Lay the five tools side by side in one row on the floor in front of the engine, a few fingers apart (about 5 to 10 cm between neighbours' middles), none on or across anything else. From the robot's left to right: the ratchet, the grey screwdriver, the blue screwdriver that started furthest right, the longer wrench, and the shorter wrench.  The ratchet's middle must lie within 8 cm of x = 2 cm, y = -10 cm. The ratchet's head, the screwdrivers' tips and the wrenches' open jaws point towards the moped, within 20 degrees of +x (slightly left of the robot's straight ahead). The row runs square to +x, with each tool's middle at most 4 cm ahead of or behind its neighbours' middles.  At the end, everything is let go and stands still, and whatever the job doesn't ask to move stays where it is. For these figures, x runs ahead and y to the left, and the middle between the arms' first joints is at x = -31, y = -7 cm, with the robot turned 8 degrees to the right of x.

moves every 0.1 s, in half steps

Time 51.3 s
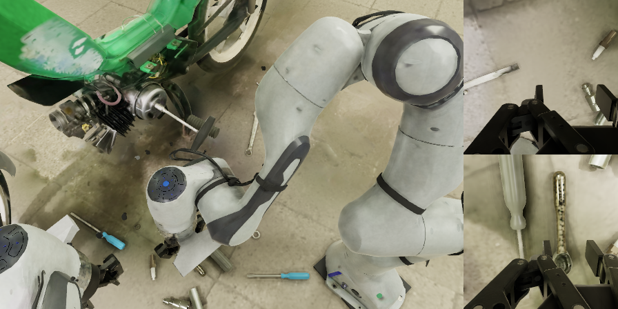C558 R470705308496600497424495435041e565574342 L431679274500600500570500572059e466568169

R640496626503530487500
R645506627500532487500
R641508621496532489500
R633506612495532491500
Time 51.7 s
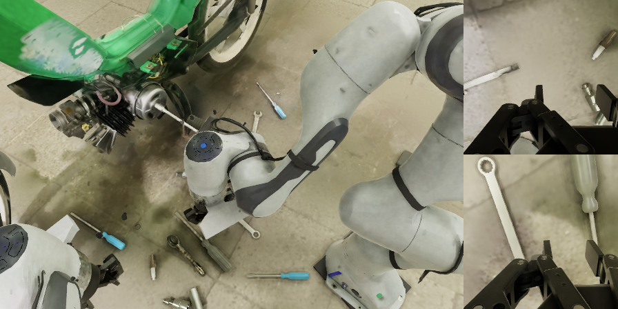C558 R486705326499600498414498449041e582571341 L431679274500600500570500572059e466568169

R625504603493530492500
R619502598492530494500
R615498600491530495500
R605496605490532497500
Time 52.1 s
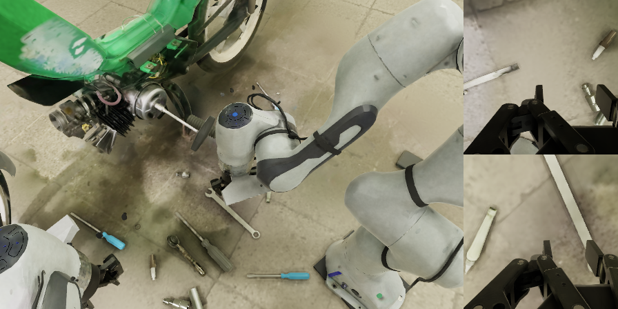C558 R505706347502600497405501469041e599571338 L431679274500600500570500572059e466568169

R597494612488532498500
R582492618487532500500e589534507
R570494623487532500500e567534515
R552494624489530501500
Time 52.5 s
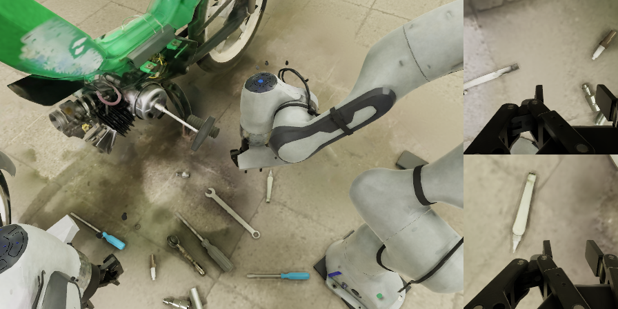C558 R517705367501600494401500490041e609574338 L431679274500600500570500572059e466568169

R539496624489528501500
R526496621489526501500
R513496618487524500500
R495496621486524499500
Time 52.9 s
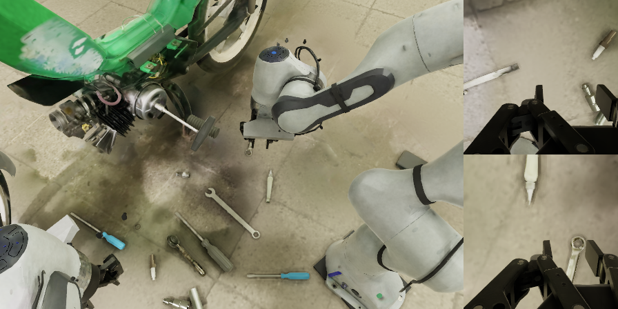C558 R523705389498600493400499507041e611577342 L431679274500600500570500572059e466568169

R482496627484524500500
R475498614484522500500
R472500598484520500500
R479502555486512502500
